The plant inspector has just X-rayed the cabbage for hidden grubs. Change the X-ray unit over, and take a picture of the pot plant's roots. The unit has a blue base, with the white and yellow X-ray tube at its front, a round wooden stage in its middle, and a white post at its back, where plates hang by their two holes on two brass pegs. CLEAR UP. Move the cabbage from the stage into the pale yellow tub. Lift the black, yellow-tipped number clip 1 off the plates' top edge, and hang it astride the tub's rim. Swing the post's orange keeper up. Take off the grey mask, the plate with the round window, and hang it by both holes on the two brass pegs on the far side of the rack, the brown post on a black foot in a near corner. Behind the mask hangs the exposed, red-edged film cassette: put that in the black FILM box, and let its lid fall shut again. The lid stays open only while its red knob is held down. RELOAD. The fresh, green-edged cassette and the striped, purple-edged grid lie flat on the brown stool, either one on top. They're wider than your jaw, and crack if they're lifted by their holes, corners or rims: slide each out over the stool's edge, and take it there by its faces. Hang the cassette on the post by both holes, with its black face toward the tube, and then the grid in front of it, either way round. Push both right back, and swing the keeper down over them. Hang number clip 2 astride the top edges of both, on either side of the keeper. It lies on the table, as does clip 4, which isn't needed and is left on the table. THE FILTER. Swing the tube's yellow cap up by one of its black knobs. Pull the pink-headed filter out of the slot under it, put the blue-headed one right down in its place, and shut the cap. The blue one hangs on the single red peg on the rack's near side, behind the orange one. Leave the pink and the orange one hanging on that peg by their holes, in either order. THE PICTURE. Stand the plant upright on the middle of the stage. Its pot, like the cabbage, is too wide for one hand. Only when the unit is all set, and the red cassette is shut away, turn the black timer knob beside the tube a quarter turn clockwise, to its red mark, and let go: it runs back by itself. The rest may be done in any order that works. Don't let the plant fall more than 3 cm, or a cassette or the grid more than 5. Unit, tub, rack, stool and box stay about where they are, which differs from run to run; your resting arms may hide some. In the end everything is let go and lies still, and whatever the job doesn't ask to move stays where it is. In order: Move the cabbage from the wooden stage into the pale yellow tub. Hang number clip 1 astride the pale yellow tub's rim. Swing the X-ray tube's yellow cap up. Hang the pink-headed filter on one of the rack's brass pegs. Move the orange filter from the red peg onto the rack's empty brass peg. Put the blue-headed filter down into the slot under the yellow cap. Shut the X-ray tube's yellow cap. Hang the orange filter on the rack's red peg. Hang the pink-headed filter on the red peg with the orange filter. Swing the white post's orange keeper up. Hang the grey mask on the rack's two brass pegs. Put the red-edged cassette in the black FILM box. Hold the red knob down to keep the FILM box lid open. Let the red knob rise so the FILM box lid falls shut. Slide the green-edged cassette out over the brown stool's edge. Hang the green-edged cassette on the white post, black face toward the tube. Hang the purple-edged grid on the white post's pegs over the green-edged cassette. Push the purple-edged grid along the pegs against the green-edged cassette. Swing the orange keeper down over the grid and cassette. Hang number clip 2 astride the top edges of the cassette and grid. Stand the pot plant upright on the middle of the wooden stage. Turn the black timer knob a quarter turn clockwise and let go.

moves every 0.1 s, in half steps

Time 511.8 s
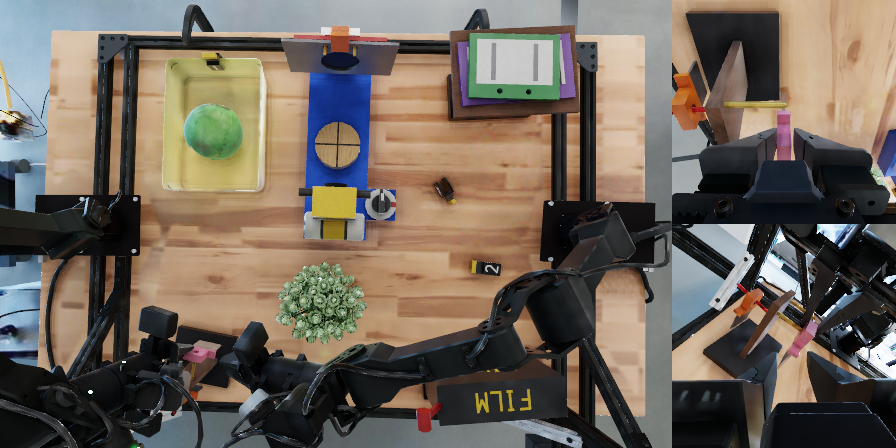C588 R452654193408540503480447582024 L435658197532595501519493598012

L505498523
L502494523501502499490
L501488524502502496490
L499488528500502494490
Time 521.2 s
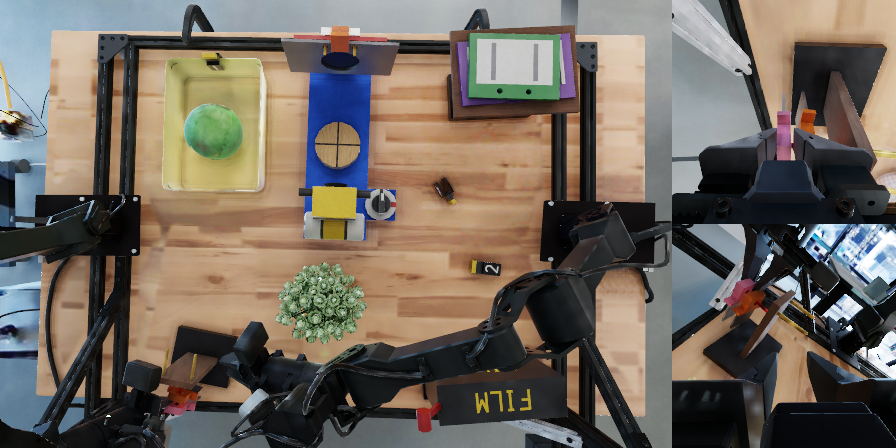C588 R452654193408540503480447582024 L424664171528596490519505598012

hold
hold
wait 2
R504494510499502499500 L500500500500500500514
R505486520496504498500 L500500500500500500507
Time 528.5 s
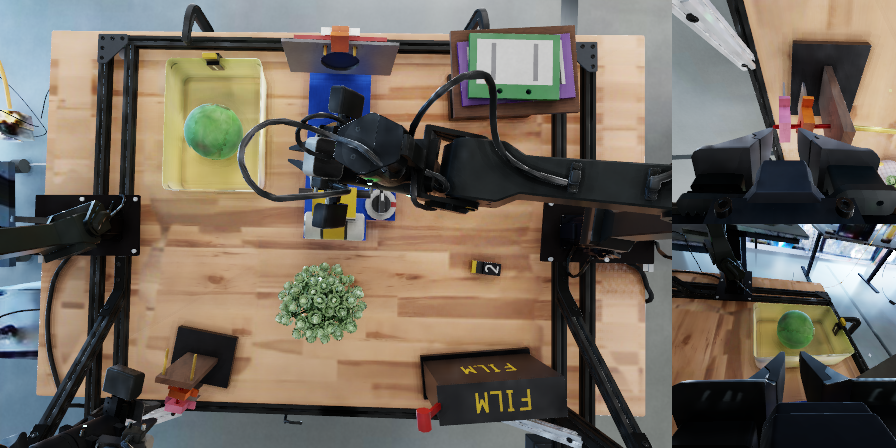C588 R483633277419553524517483597011 L422656172528596490520505598019

R538500566492508500500
R526502545494506500500
R527500543494506500495
R534504550493508501495
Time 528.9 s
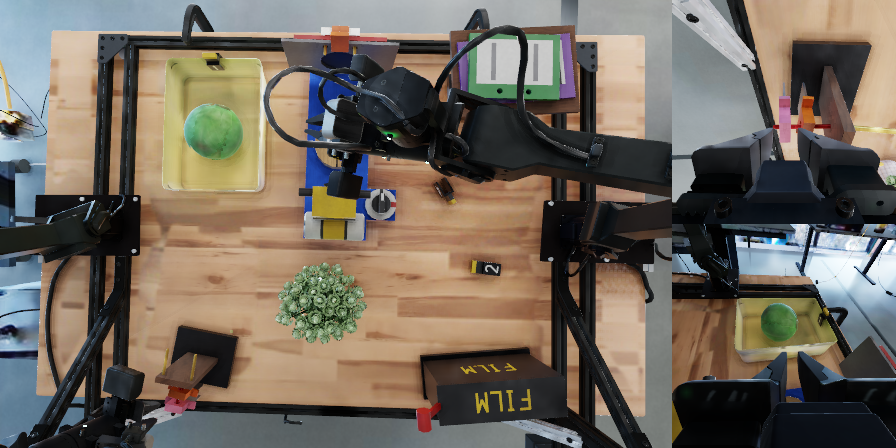C588 R489633287420554525522487597006 L422656172528596490520505598019

R542502568491510503500
R527502543493506501500
R527500543494506503496
R534502550494506503500
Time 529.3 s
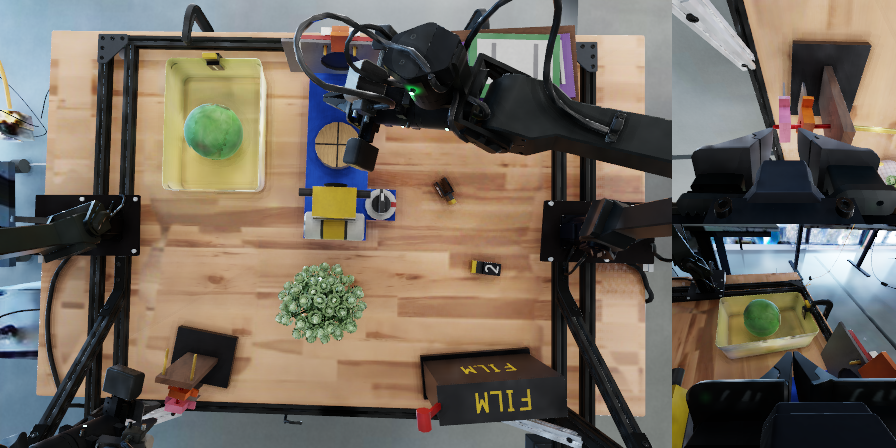C588 R495633297420554527527492596000 L422656172528596490520505598019

R544504563493508501500
R530502543494506500500
R525502535496504501500
R525502535496504501500
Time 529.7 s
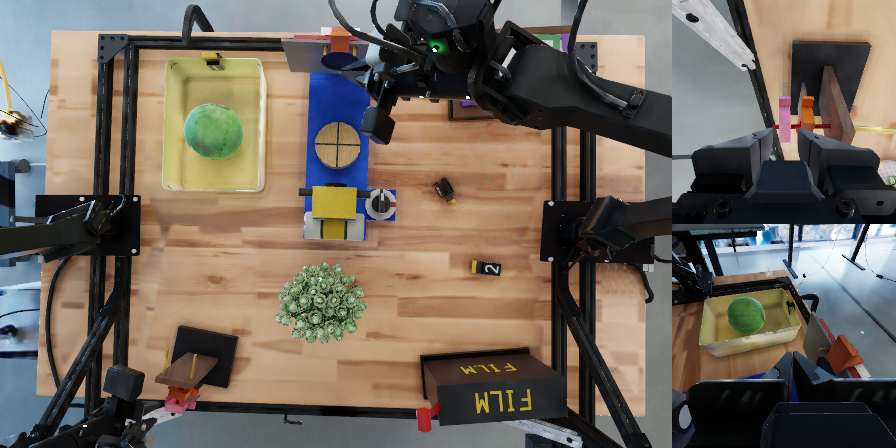C588 R501634306421554528531497595000 L422656172528596490520505598019

R526502536496504501500
R519500529499504501500
R515500522499504501500
R512500519
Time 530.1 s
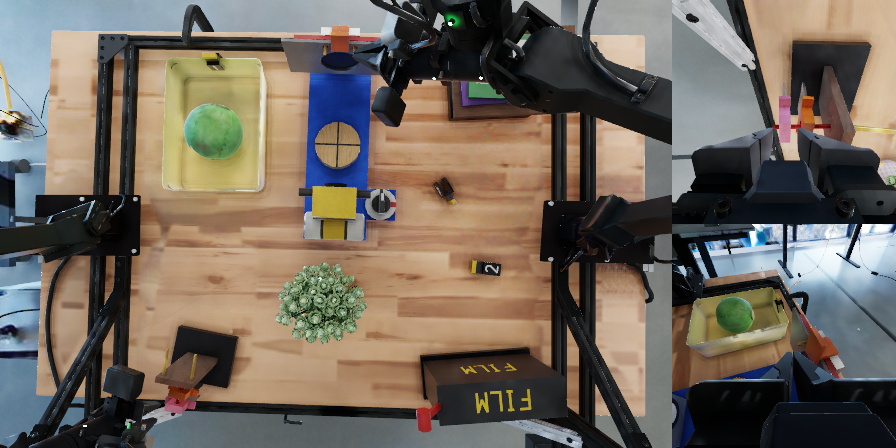C588 R505634311421554529534499594000 L422656172528596490520505598019

R511502514
R505502509
R506500506499502501500
R505500509
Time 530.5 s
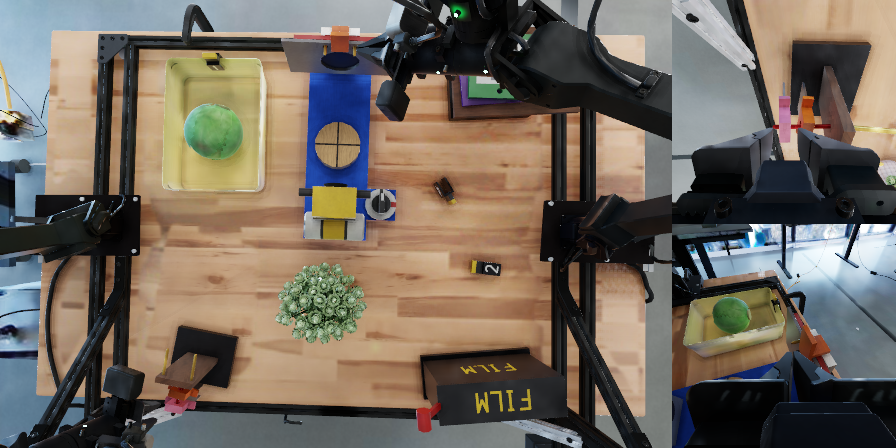C588 R506634313421553529534499594000 L422656172528596490520505598019

R505500509
R507500510
R507500510
R507502507497502500500
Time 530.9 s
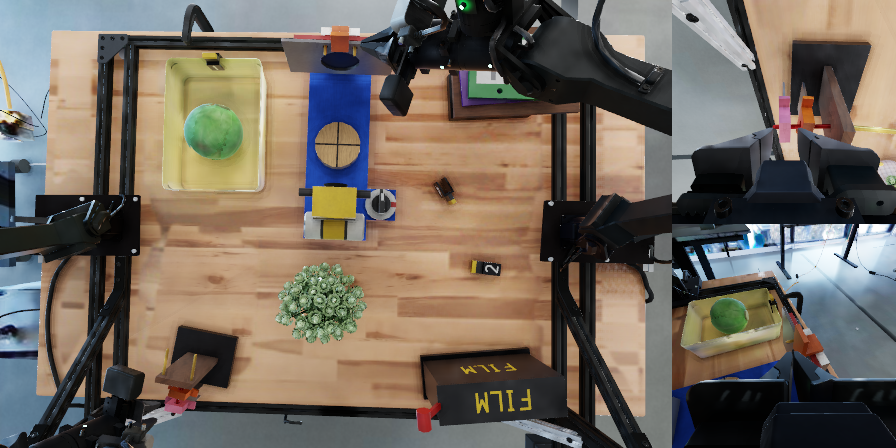C588 R508634315421553530535500594000 L422656172528596490520505598019

R504502504
hold
hold
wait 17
R481512507
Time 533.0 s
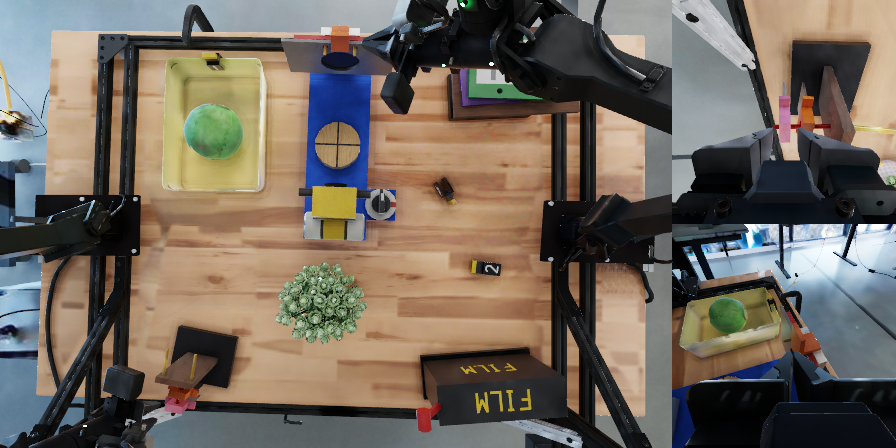C588 R508634315421554530535500594000 L422656172528596490520505598019

R464518512
R461522515
R466518513501498501500
R478504515
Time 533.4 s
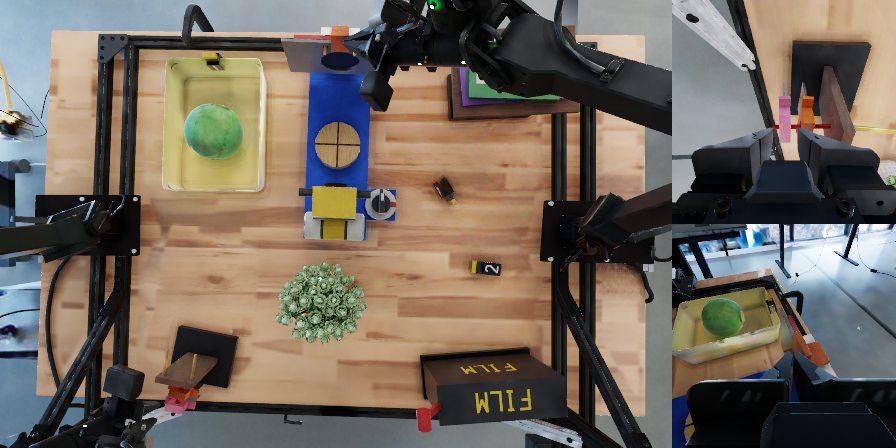C588 R501638318421553529535500594000 L422656172528596490520505598019

R490490518
R497482520
R499482523
R501486524
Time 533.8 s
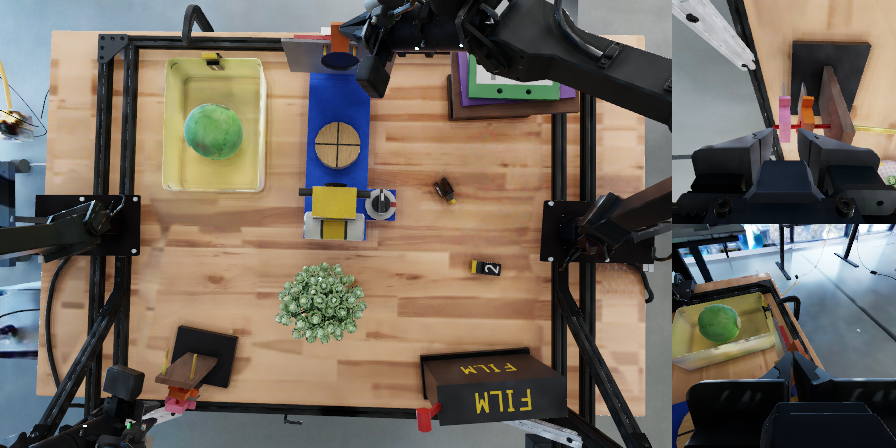C588 R500635322420553529535501594000 L422656172528596490520505598019

R501488527
R501494527
R502496528
R501502527
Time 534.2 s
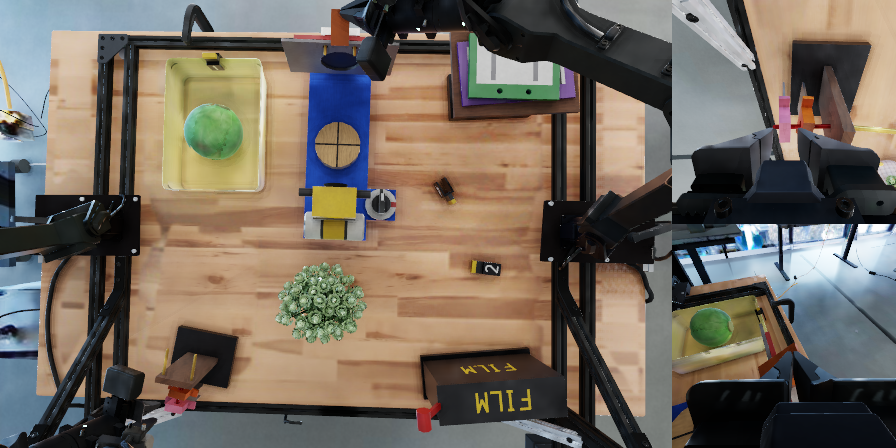C588 R500634328420553529535501594000 L422656172528596490520505598019

R501506521
R501504518
R501502510
R500502506
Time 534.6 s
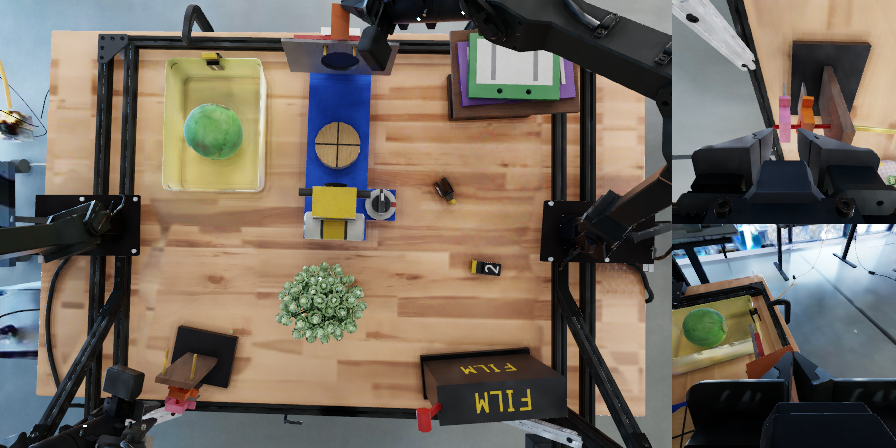C588 R500635331420553529535501594000 L422656172528596490520505598019

R500504508
R500506508
R501506510
R500506508
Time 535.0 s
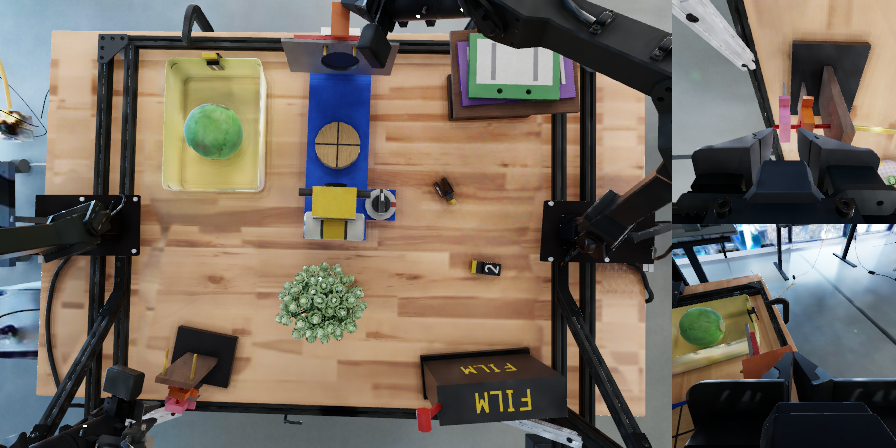C588 R501636332420553529535501594000 L422656172528596490520505598019

R500502508
hold
hold
hold
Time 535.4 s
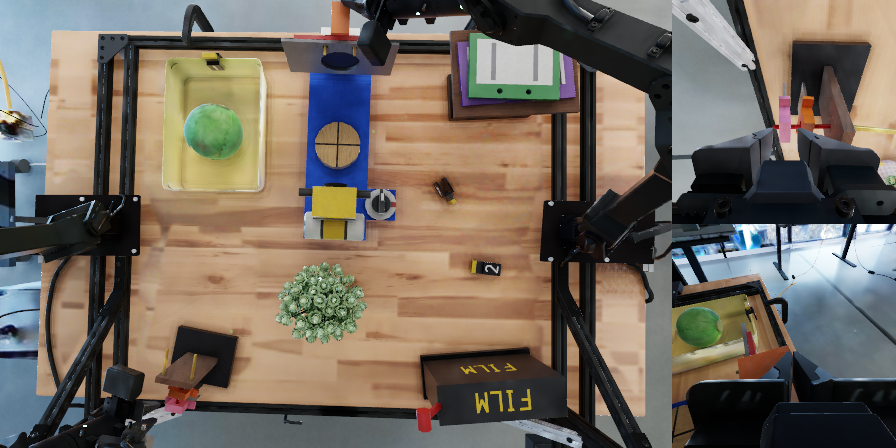C588 R501637333420553529535501594000 L422656172528596490520505598019

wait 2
R507494496 L508496503501498499500
R516484493 L517490506503496497500
R520478492 L522488506504496496500
R520478492 L521486505504498496500
